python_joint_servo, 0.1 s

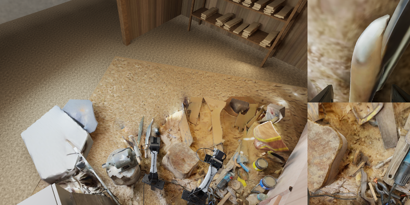R joints -13 77 97 -83 -5 -10, 275 -240 329, 47 -1 -88, -2 -100 0, 98. L joints 19 145 72 -17 -2 -2, 340 317 -167, -3 4 -100, 35 -94 -4, 54. Camera -429 22 1846, 57 23 -79, 37 -93 0
right.servo_j([-0.219, 1.337, 1.697, -1.451, -0.092, -0.182])
right.gripper.move(0.098)
left.servo_j([0.323, 2.536, 1.254, -0.303, -0.043, -0.031])
left.gripper.move(0.054)

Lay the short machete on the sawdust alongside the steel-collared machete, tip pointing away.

left.servo_j([0.321, 2.424, 1.228, -0.420, -0.043, -0.033])
left.gripper.move(0.055)
